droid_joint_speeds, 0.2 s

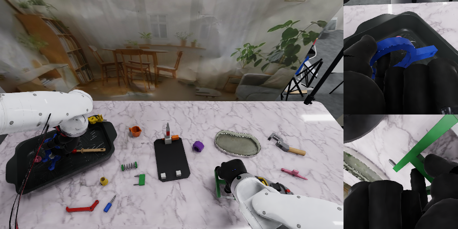R joints -53 -27 2 -114 -52 42 18, 375 -209 45, -4 9 -100, -100 6 4, 12, tips -11 -137 183, 2 -158 189, -24 -135 99, -2 -129 88, 10 -129 84. L joints -4 -56 44 -71 34 -44 -51, 446 424 144, -48 85 -21, 48 6 -88, 10, tips -7 147 193, 3 157 181, -23 135 90, -9 132 79, 7 126 76. Camera 96 -11 705, 68 0 -73, 0 -100 1

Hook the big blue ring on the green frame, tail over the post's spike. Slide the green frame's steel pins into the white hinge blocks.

[-0.11, 0.16, 0.28, -0.02, 0.58, -0.14, -0.38, 1.00, 0.000, 0.000, 0.000, 0.000, 0.000, 0.000, 0.000, 0.000, 0.000, 0.000, 0.000, 0.000, 0.000, 0.000, 0.000, -0.33, 0.30, -0.11, -0.69, 0.07, 0.33, -0.01, 1.00, 0.000, 0.000, 0.000, 0.000, 0.000, 0.000, 0.000, 0.000, 0.000, 0.000, 0.000, 0.000, 0.000, 0.000, 0.000]
